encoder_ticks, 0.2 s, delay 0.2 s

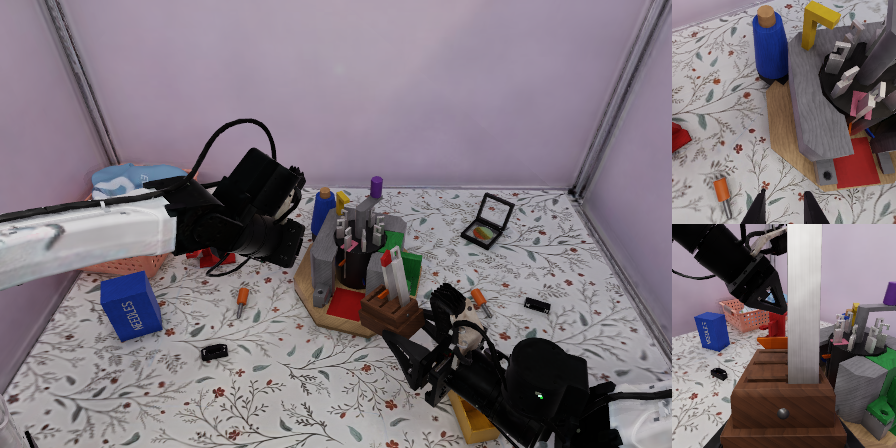R joints 72 80 21 55 26 2, 191 -70 190, 71 70 -4, 70 -71 1, 52. L joints -46 98 80 -33 -18 -17, 352 103 192, 66 -24 -71, -38 -92 -4, 25. Camera -171 12 679, 76 2 -65, 2 -100 0
2868,2957,2286,2669,2338,2073,52,1525,3160,2959,1676,1840,1854,25

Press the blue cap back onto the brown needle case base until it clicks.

2868,2957,2286,2669,2338,2073,12,1550,2938,2747,1701,1631,1715,25
